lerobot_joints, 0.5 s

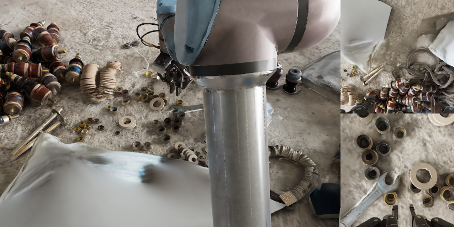R joints 83 -58 92 -127 -94 43, 675 -266 50, 6 -8 -100, 75 66 -1, 19. L joints 72 -127 113 -102 -82 -16, 366 362 413, 48 -1 -88, -1 100 -2, 88. Camera -118 0 714, 70 -22 -68, -30 -95 0
{"right_j1.pos": 83.4, "right_j2.pos": -58.4, "right_j3.pos": 91.9, "right_j4.pos": -127.1, "right_j5.pos": -93.5, "right_j6.pos": 42.7, "right_grip.pos": 22, "left_j1.pos": 72.1, "left_j2.pos": -127.3, "left_j3.pos": 112.6, "left_j4.pos": -102.0, "left_j5.pos": -82.4, "left_j6.pos": -16.3, "left_grip.pos": 100}

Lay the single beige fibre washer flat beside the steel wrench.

{"right_j1.pos": 94.8, "right_j2.pos": -59.1, "right_j3.pos": 97.2, "right_j4.pos": -138.6, "right_j5.pos": -107.1, "right_j6.pos": 58.2, "right_grip.pos": 75, "left_j1.pos": 72.1, "left_j2.pos": -127.3, "left_j3.pos": 112.6, "left_j4.pos": -102.0, "left_j5.pos": -82.4, "left_j6.pos": -16.3, "left_grip.pos": 100}
